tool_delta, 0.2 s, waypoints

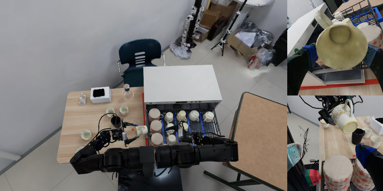R 102 981 273, -99 9 7, 7 0 100, 79. L -59 1003 319, 98 7 18, 12 50 -86, 62. Camera 1263, -2 87 49, 100 2 0

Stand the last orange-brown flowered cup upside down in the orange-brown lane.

R509495512501512498501 L554532554479540516459
